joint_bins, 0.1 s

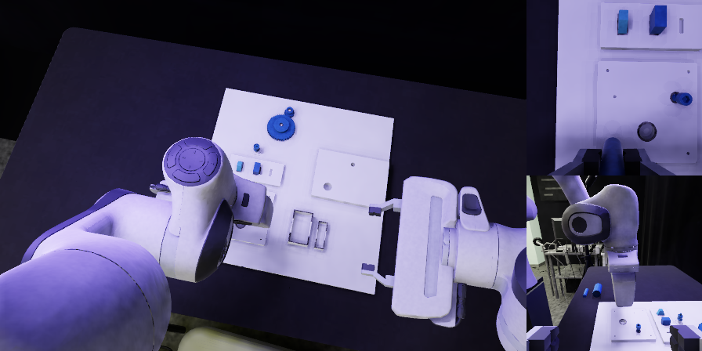R joints -94 63 78 -141 11 134 -67, 449 -185 210, -1 95 -31, 100 2 0, 77. L joints -52 26 27 -136 -30 157 44, 465 72 73, 2 -1 -100, 3 -100 1, 15. Camera 305 -50 807, 33 7 -94, 22 -98 0

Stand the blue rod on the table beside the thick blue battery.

128 128 128 128 128 128 128 255 132 125 129 123 128 131 135 2
